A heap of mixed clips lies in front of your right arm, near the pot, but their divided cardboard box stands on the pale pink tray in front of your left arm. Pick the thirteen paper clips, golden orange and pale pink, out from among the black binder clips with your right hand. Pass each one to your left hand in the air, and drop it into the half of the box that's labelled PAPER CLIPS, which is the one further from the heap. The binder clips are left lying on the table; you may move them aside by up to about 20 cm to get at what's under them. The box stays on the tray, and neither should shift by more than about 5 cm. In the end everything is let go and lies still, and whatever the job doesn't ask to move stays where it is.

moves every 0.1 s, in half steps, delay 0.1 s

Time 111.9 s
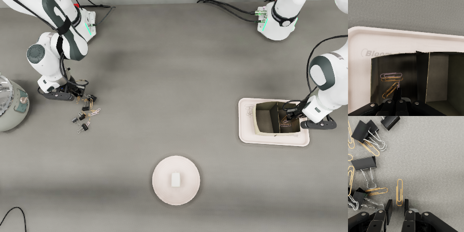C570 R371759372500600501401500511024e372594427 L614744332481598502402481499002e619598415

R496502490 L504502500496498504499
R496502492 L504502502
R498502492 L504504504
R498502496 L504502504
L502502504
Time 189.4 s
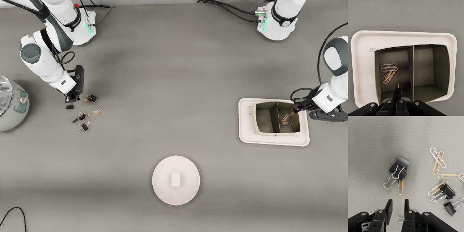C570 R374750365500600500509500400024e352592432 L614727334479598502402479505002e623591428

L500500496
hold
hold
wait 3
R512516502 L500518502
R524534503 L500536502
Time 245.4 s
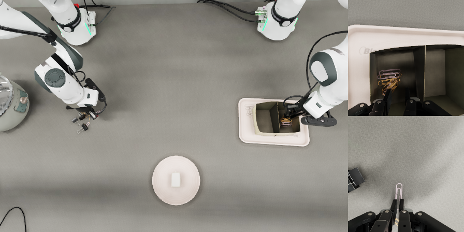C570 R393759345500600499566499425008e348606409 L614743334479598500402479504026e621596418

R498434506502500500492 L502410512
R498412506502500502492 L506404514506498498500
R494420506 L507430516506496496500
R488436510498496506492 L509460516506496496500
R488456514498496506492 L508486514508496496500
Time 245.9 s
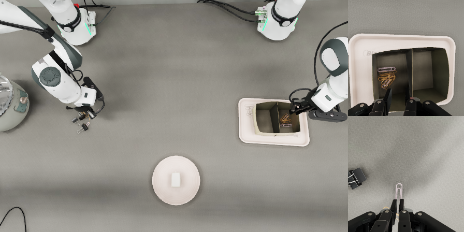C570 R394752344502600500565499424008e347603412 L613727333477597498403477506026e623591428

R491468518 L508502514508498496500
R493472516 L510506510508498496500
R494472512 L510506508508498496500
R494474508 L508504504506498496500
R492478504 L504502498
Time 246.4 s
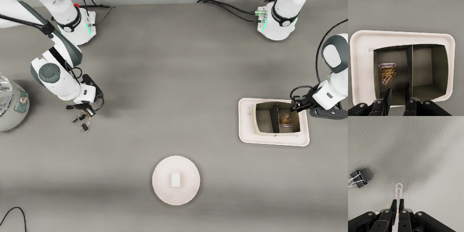C570 R394750346501600500566499425008e348601416 L614727335478598499403478505026e623591430

R492486500 L500500494
R496492500 L498500494
L500500492
R504504498 L502502494
R504506498 L502502494
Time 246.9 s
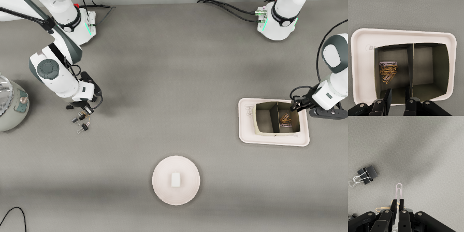C570 R392747347499600499566500425008e351598419 L614726335479598500402479504026e623591430

R504506496 L502504496
R504506496 L500504498
R504506498 L500506498
R504506498 L500506498
R504506498 L500504498
R504506498
R504504496
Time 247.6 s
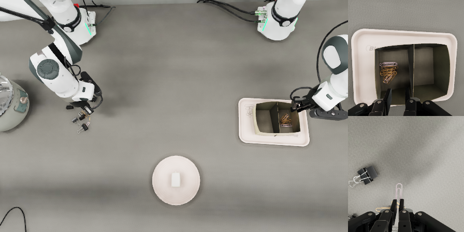C570 R392747347499600499566500425008e350598419 L614727335479598501402479504026e623591430

R504502496
R502502494
R502500492
R502500494
R500500496
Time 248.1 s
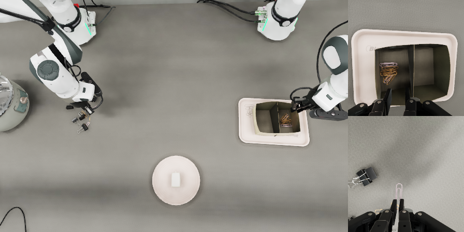C570 R393747347500600500566500425008e350599418 L614727334479598501402479504026e623591429

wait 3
R526494499504504496492 L470496503500500506500
R552488496506510492492 L438492504500500512500
R578484495510516490492 L410490507501498520500
R568486500508512492492 L422490507501498518500
R576484501510514492492 L420488509501500518500
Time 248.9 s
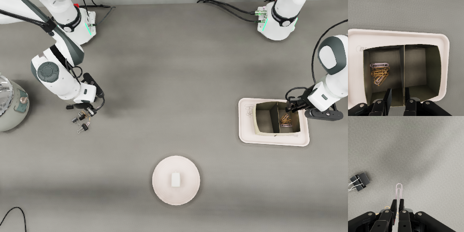C570 R398746345503600501563499423008e350599417 L607727335475597501403475503026e622591429

R580484503510518492492 L416486509501500520500
R590480503512522490492 L404484509501500524500
R572484502510518492492 L424486507499500520500
R574484502510520492492 L422486507499502520500
R578484501510522490492 L418486507499500522500
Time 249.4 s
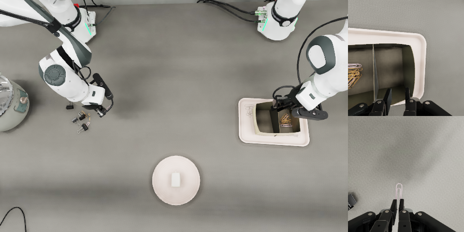C570 R411744344510599505558499418008e351601414 L593725336466594501406466502026e620591430

R590482503512524490492 L406484507499500524500
R572484504510518492492 L426486506499502520500
R576482503510518492492 L424488507499502520500
R580482503510520490492 L418488505499500522500
R590478503510522488492 L406488505499500524500
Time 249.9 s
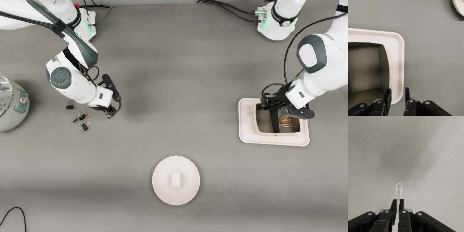C570 R423741344517598508550498413008e352604411 L579723337457590501410457502026e618591430

R572482506510518492492 L428492502501502518500
R576482503510518490492 L424494503501502518500
R580480503510520490492 L418494499501500520500
R592478503510524488492 L406492499499500524500
R574482504508520490492 L426496498499500518500
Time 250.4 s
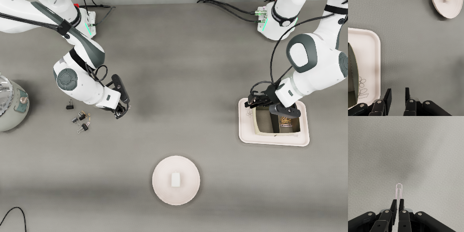C570 R435739343524597509541499409008e354606407 L564721339447585502415447502026e616591429

R580480501508520488492 L424498501499500520500
R584480501508520488492 L420496499499500520500
R594476499508522486492 L408494499499500524500
R578480501506518488492 L430496498499500518500
R582480501506520488492 L426496498499500518500
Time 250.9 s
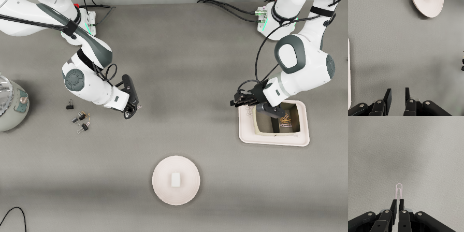C570 R448736342531595510533499406008e356608404 L549719340438579502421438502026e613592427

R584480501506522486492 L420496497499498520500
R596476499507524484492 L408494497499498524500
R576480501506518488492 L428498498499500518500
R580480501506518488492 L426498498499500518500
R584478499506520486492 L420496497499498520500
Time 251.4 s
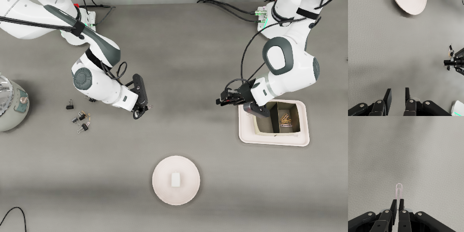C570 R460734342538592508525499403008e359611402 L536718341431573502427431501026e611594425

R594476499507524484492 L408492497499498524500
R576480499506518488492 L428496496499498518500
R578482499506518488492 L426500496499500518500
R582482497506520486492 L422502495499498518500
R586482495506522486492 L414504495497498520500
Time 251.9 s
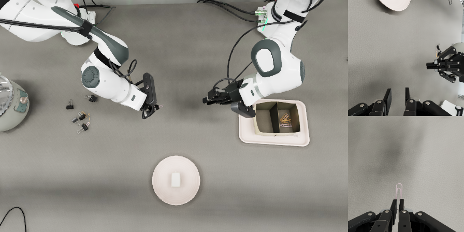C570 R474731341546588506516499401008e363614399 L521716342424565503435424501026e607596422

R572486498506520488492 L428506494499498516500
R566488498504518490492 L440516494498498510500
R558488498504516490492 L450522490498496508500
R554488498504516492492 L458524487496496506500
R550488498504514492492 L462524487496496504500
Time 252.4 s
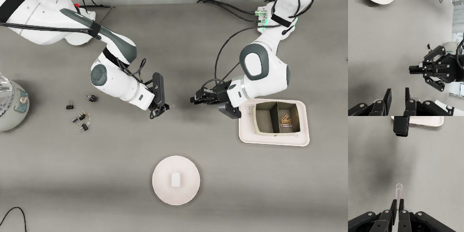C570 R485729341553585503507499400008e367616397 L509717343419559504441419500026e604599418

R544490499504512494492 L468524487496496502500
R538490499504512494492 L474520487496494502500
R534490499504512494492 L476518487494494502500
R532490499504512496492 L480518487494494502500
R532490501502510496492 L480518489494496500500
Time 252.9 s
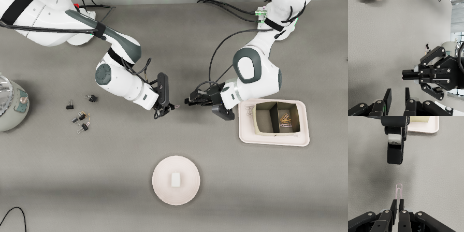C570 R490729340556583501503499400008e369618396 L504720343418557504442418500026e601602415

R532490501502510496492 L480518489496496500500
R528490501502508496492 L486514488496494500500
R522492501504508496492 L490512488496494500500
R516492501504508498492 L496510488496494500500
R514492502504508498492 L498508488496494500500
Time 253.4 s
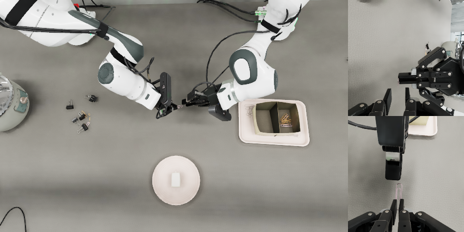C570 R492728340557582500502499400008e371619396 L502721343418557504443418501026e600603413

R514490502504506498492 L498508490496494500500
R514490502502506498492 L498508490496494500500
R514492504 L498508492
R510494504 L498506496
R504498502 L500502496
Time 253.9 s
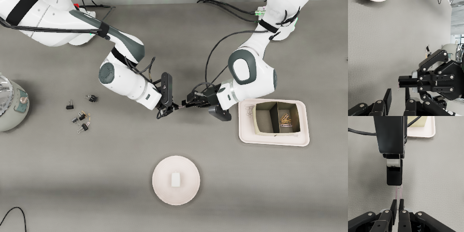C570 R494728340557582499499500400008e372619396 L501722342418558502442418501026e600603413

hold
R494500496
R494500498
hold
hold
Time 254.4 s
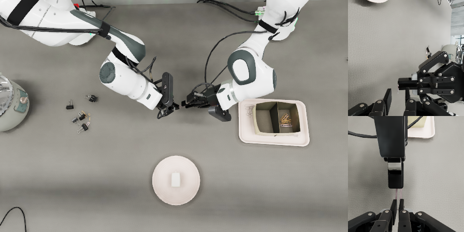C570 R495728340558582499499500400008e372619396 L501722342418557501443418501026e599604413

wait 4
L494504500
L488508500
L484512501
L480516499
L480514499
L482512499
L488510498500500500474
L490506498500500500474
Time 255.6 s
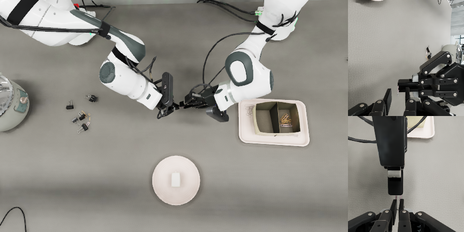C570 R495727340558582499499500400008e372619396 L499724342418557501443418501026e599605411

L494504500500500500475
L494504500500500500490
L494502500
L494502500
L494502500
L496502498
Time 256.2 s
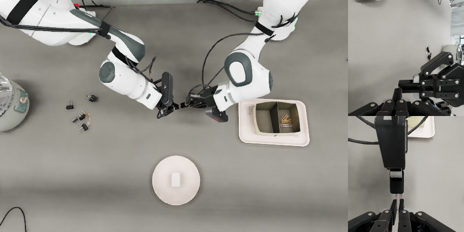C570 R494728340557582499499500400008e372618396 L498724342418557501443418500002e598606411

hold
hold
R504498500
R504498502500500500538
R504498502500500500538
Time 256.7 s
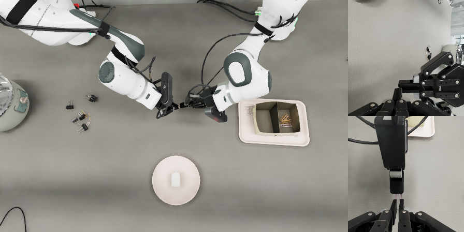C570 R494728340557582499499500400008e372618396 L498724342418557501443418500002e598606411

R498502502500500500538 L508494498
R492506500500500500526 L516490499
R462512495500496504513 L548494500500500492498
R432514490500490508500 L578496501500502488498
R405516485500486512500 L602494505499502482498
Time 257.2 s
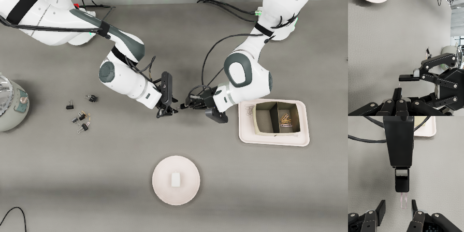C570 R493729341557582500500500400046e371618396 L499725340418557500443418501002e598606411

R420510489500488510500 L591490515501502484498
R418508491498486512500 L599484523505502484498
R418508495498484514500 L605484529505502482498
R408512495499480516500 L619484528507502480498
R428506494498486512500 L597484529507500484498
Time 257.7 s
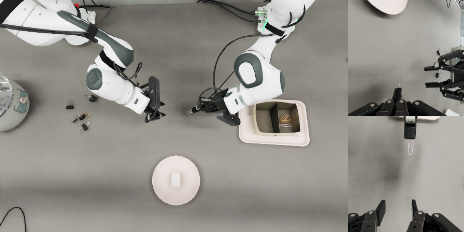C570 R478731339551586504507501400046e365616397 L512726337424564499436424503002e601603413

R422508493496484512500 L599484529507500484498
R416510493494482514500 L603486533507502482498
R404514491495480516500 L615488532507502480498
R424510491494484514500 L595486531507500484498
R420508491494484514500 L597486533508500486498
